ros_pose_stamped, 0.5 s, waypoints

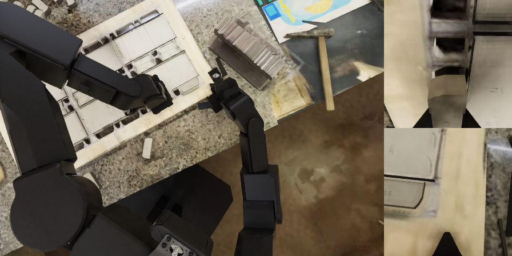R 437 127 31, 25 64 -73, 94 -35 1, 0. L 313 235 45, 18 -9 -98, 45 89 0, 22. Camera 207 55 864, 9 6 -99, 56 -83 0
right_pose: {position: {x: 0.4368, y: 0.1270, z: 0.0310}, orientation: {x: -0.762, y: -0.532, z: -0.307, w: 0.208}}
right_gripper: {position: 0.0000}
left_pose: {position: {x: 0.3130, y: 0.2353, z: 0.0446}, orientation: {x: 0.231, y: 0.968, z: -0.022, w: 0.098}}
left_gripper: {position: 0.0218}

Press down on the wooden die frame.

right_pose: {position: {x: 0.4340, y: 0.1230, z: 0.0205}, orientation: {x: -0.769, y: -0.531, z: -0.293, w: 0.204}}
left_pose: {position: {x: 0.3113, y: 0.2355, z: 0.0363}, orientation: {x: 0.232, y: 0.968, z: -0.024, w: 0.097}}
left_gripper: {position: 0.0109}
